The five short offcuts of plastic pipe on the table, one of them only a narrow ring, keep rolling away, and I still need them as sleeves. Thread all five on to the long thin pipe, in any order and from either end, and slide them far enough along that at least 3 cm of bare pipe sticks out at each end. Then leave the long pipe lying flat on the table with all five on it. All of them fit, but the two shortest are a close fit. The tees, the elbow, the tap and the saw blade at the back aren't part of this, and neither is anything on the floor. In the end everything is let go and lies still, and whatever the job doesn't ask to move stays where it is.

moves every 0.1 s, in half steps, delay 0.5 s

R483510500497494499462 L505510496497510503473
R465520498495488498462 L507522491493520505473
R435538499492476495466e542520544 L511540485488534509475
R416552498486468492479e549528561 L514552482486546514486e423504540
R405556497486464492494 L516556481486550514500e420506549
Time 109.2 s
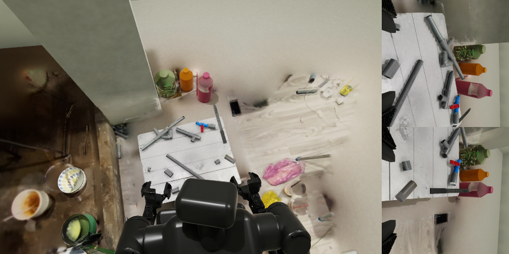C569 R564825305484558580598498521083e590737186 L452824295507558581600498492083e439736174

R403554498487466494500 L516558481484550515500
R408556498486466492500 L518558480484550515500
R406556501486466492500 L517556483486550514500
R406556501486466492500 L515556484486550514500
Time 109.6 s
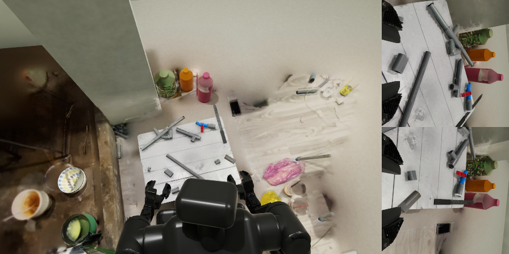C569 R554832305475564573593496536047e593740192 L455831292522564573595502470056e431737178

R408558500486466492500e486538588 L516558485484550515500
R409558502486466492500e478536596 L519556489484552515500
R412560505488464490500 L521556492486552514500
R426556509491470493500 L519552499489542511500
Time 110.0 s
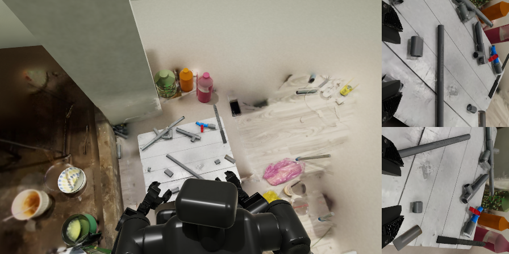C569 R535843304462572558582496558046e594748206 L459843287539575554578505438056e419739189

R440554510492478495500 L518548504491534510500
R469540508494488496500 L515532507496518506500
R482522509 L514518510
R497510503e503500518 L506510504
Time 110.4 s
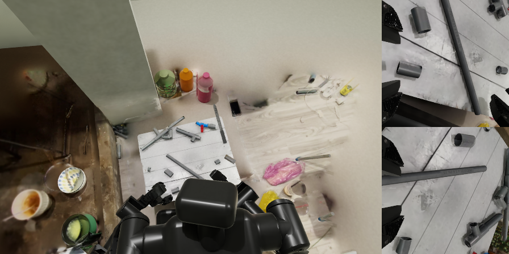C569 R519854304455579543567498574046e591754221 L462853283546583532554502416056e414742201

Re507498512 L503504501
hold
hold
hold
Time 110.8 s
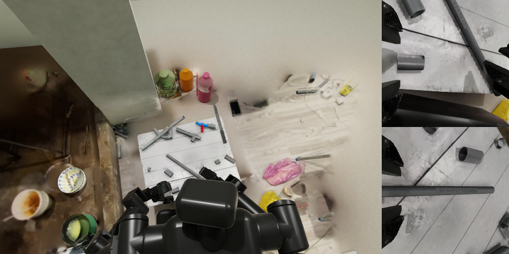C569 R508863306453582533557500582046e583758233 L466862283546587518537500407056e416746212

hold
R495508504 L503510503
R492516507 L508518504
R483530511 L517532506500502500500
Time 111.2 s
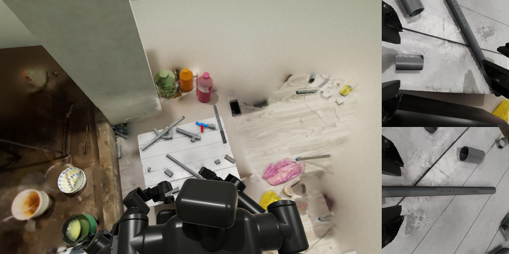C569 R508863305453582533557500582046e583758235 L466862283546587518537500407056e417747213

R478542515 L524542508
R478544515e464502548 L525544510499502498500
R484542515e467500549 L522540509
R491530510 L512526508
R491518504 L511514507
R498508501500500500460 L504506505501502502460
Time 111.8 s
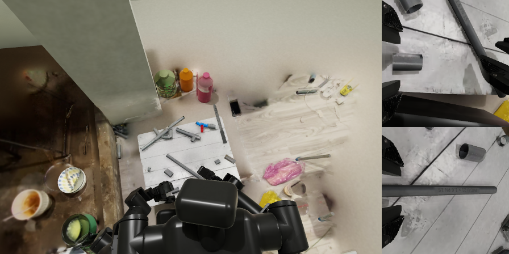C569 R505868308452582533557500582046e579758239 L469869284546587518536500407056e420750216

R498502501500500500460 L503502501500502500460
R500502500500500500464 L501500502500500500460
R500502500500500500481 L500500500500500500470
R499502498500500500480 L500500500500500500472
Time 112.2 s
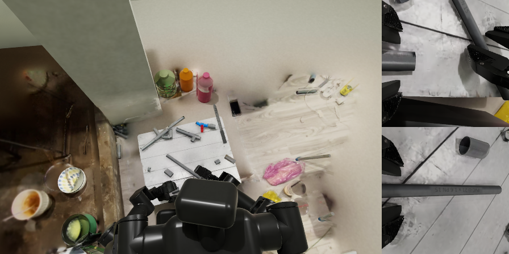C569 R502874310453582533557500582046e573759245 L472874285547586517535500406056e425753220

R499502498500500500480 L500500500500500500472
L500500500500500500472
hold
hold
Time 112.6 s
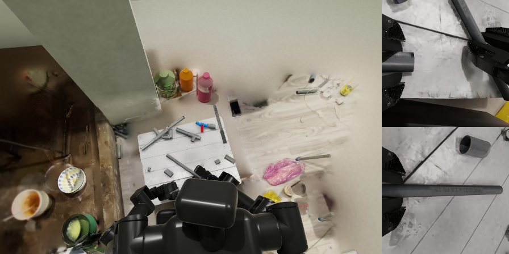C569 R502874310453582533557500582021e572759246 L472875286547587517534500406029e426753221

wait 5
R507478497500496500490 L500490500
R515456499502494499490 L501478502
R534426506510480498490 L497458510496502501490
R548408508515464499490 L495448515494504502490
R572412509518456497490e627460514 L495442526493508505490
R576418508518452497490 L493446526491510505490
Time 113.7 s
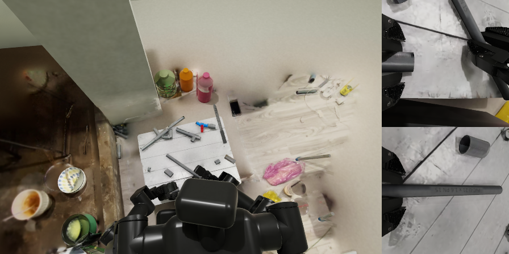C569 R503873310453582532556500583021e576758246 L472874285547587517534500406029e425753221

R585428509518452497490 L493446537492510507490
R587432514518452497490 L491448538492510507490
R588444512518454496490 L494448541492510507490
R586448513518456496490 L492450541492510507490
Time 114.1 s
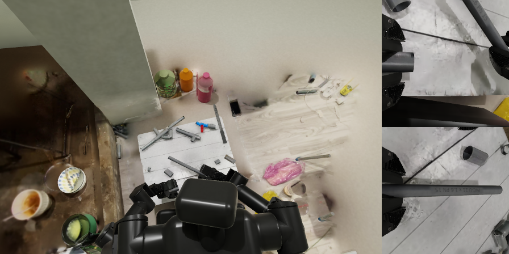C569 R512861311449581529541493591021e591755244 L471867287546588513532497405029e422751220

R553468506510472498490 L495452544491510505490
R527486505504488500490 L496454546492512507490
R504494499 L501456549492512507490
R504498500 L509456548491510505490
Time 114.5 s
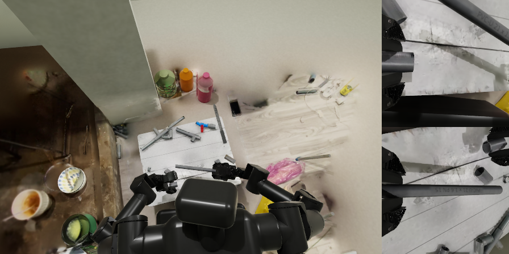C569 R531847312443580521508481598021e612744248 L470857292542591503526491404029e418750225

L520466542491508505490
L528474534494508507490
L531486520497506503490
L526494512
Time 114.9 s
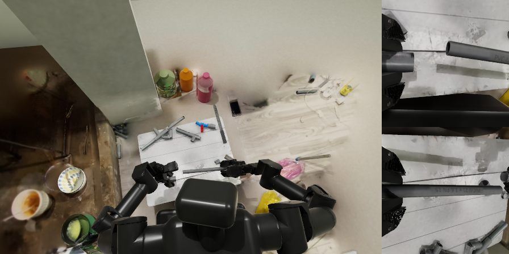C569 R541842313441579516492474596021e620737251 L468847300537593491518484403029e419749236

L511500502
L504500500
hold
hold
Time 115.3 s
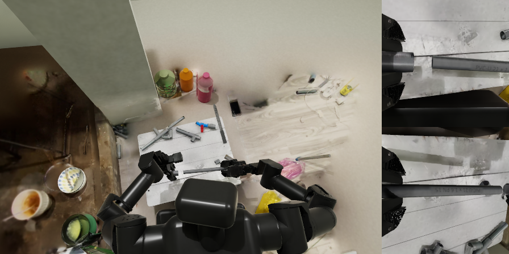C569 R541842313441579516491474596021e620736251 L473841306533593485513480403029e422749244

L503500501
L506500500
L515500499
L521500499
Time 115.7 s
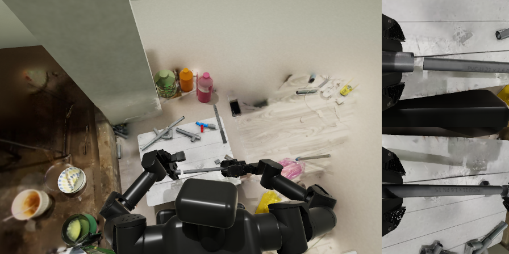C569 R541842313441579516491474596021e620736251 L475842306533593485513479403029e423749246

L522500500
L518500502
L514500503495500498490
L511502502490498495490
L510502503483496489490
L507504502477496485490
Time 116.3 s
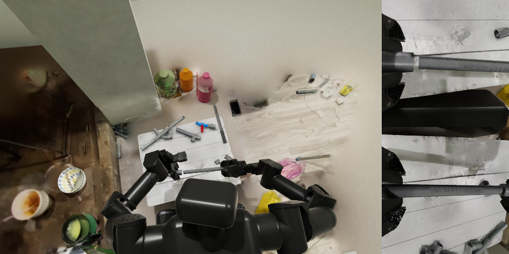C569 R541842313441579516491474596021e620736251 L478842306533593484513479403029e425750247

L503504503473494485490
L505502502472494483490
L512500504478496482490
L517498506485498482490
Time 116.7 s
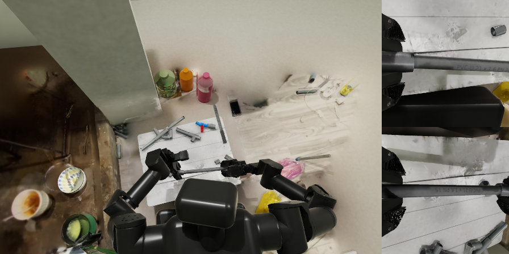C569 R541842313441579515491474596021e620736251 L480842306536590478513472405029e428750250

L539496507492500486490
L555496509498498490490
L574496509500500494490
L578498509
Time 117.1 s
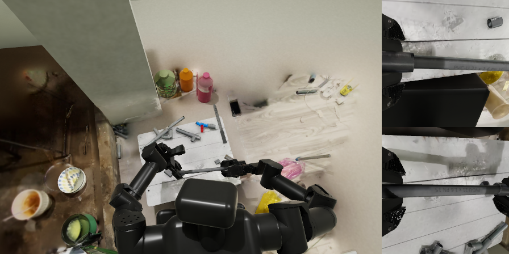C569 R541842313441579516491474596021e620736251 L482843305548580463511453412029e433748258

L567498507
L549498505
L520500503e504494509
L507498502e494496507
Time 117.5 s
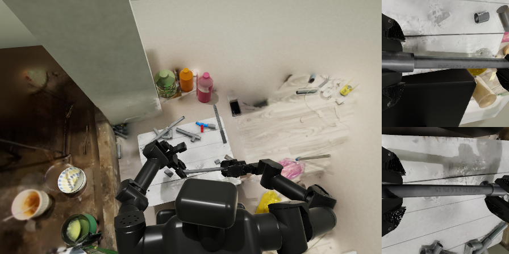C569 R541842313441579516491474596021e620736251 L491843306554575461508449414029e440748262

L494500502
hold
hold
hold
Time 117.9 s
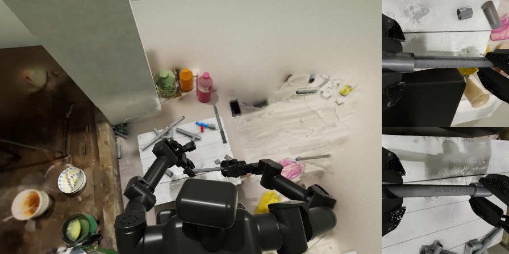C569 R541842313441579516491474596021e620736251 L502843307554574461507449414029e446748265

hold
L502498499500500500531
L502498499500500500531
L502500499502500499528
